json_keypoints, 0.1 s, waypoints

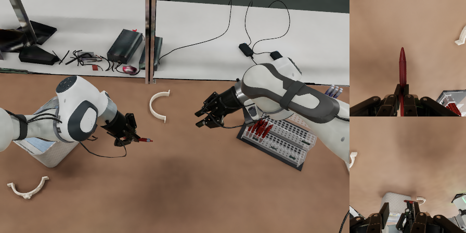R 515 -178 324, -5 66 -75, -100 2 9, 44. L 496 45 217, 2 -52 -85, 93 -30 20, 8. Camera -10 -6 1097, 57 -9 -82, -3 -100 9
{"right": {"points": [521.4, -257.2, 414.0, 546.9, -178.7, 321.3, 483.6, -177.4, 326.8]}, "left": {"points": [493.0, 107.1, 319.2, 508.9, 40.4, 219.7, 482.3, 48.8, 213.9]}}

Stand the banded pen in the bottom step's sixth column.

{"right": {"points": [502.3, -230.6, 418.2, 531.8, -148.4, 329.9, 467.9, -147.3, 332.8]}, "left": {"points": [493.3, 96.8, 331.4, 505.4, 25.5, 235.1, 485.7, 28.6, 232.4]}}
